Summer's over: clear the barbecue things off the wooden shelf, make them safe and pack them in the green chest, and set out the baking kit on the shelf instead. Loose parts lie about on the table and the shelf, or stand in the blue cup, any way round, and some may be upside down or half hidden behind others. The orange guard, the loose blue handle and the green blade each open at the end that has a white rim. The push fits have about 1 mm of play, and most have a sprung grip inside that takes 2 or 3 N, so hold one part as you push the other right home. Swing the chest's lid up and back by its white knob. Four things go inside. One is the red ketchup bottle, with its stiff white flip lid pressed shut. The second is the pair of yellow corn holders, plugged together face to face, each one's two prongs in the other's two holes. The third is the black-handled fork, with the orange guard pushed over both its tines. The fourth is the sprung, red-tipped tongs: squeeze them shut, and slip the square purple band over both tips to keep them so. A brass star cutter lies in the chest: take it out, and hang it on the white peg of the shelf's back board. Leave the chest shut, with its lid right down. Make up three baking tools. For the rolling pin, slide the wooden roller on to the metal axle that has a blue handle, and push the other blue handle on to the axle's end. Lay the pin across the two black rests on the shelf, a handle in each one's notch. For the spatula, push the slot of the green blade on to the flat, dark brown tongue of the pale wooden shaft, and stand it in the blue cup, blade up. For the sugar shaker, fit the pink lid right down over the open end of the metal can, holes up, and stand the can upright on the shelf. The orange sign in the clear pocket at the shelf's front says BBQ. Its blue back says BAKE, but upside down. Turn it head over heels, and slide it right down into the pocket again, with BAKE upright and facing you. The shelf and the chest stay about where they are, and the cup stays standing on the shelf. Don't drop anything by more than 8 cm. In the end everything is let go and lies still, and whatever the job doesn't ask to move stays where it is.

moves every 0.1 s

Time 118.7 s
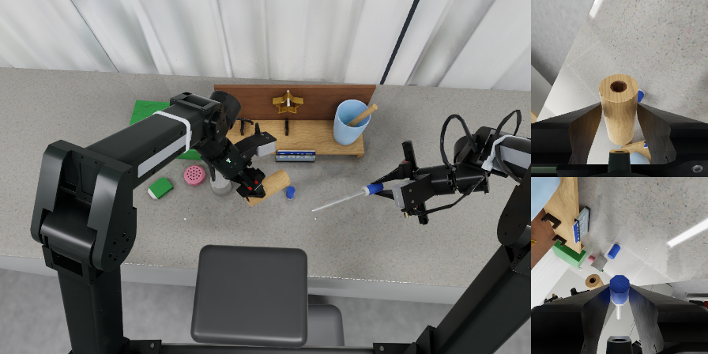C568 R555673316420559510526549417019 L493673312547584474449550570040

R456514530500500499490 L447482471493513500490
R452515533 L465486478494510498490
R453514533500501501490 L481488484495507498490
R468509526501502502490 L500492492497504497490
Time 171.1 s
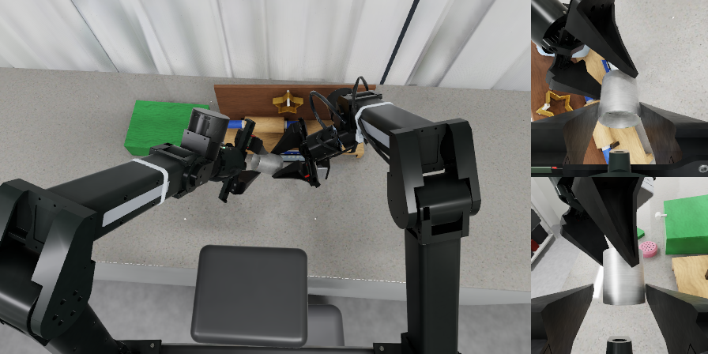C568 R503670327414547480490523597057 L499668328558574533463560429046

R520489505 L498500502502501502490
R527485507 L497502504504502504490
R535482503507497495495 L488507517512509515490
R539482498514494490495 L479512529519514526490
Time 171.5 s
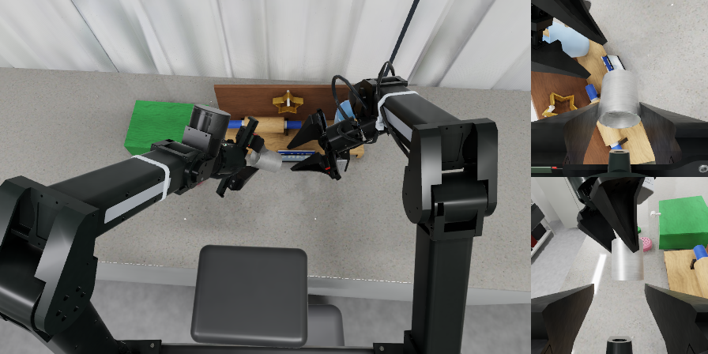C568 R514665329416551482490518598055 L497668332554576536452563439046

R547481499527488481486 L469518538523521538490
R553482503538483475488 L463522541524525545490
R559489511540481468484 L462523542520529548490
R561494521540480465489 L462522541516529549490
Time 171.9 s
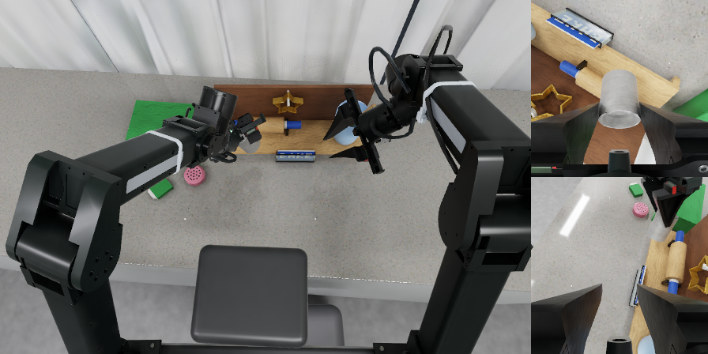C568 R534657332439579497469480593036 L486675348523586546410537477046

R560498533536481464494 L468522532510525542490
R559499541532483464500 L474523523505520534490
R551502550526486468500 L483523512502511521490
R544502556522489472500 L490523504501504511490
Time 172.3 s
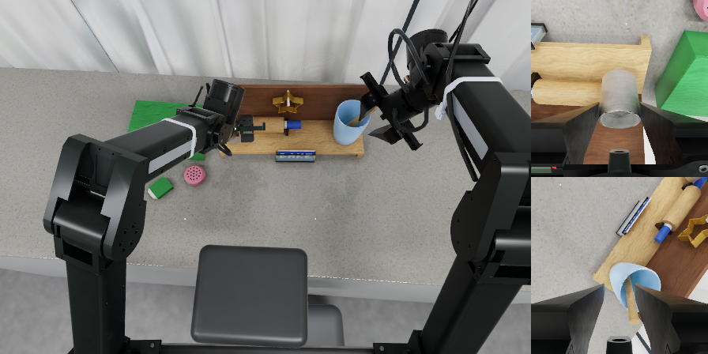C568 R553658347473594521440467573033 L479681356505586550400505501046

R530504547515493481500 L493519500500500505490
R520505534509496487500 L494520498499499503490
R510501520505498494500 L494520498498499503490
R505498511504499497500 L494520498498499503490
